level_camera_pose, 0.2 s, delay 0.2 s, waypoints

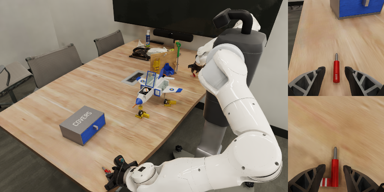R 421 712 1398, -2 82 57, 100 1 2, 30. L -133 696 467, -59 58 57, 70 0 72, 30. Camera 744, 0 56 83, 100 0 0
R605678599498582557600501502030 L467674367441558557570500572030

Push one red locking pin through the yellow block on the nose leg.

R606681600498582557600500503031 L467674367441558557570500572031
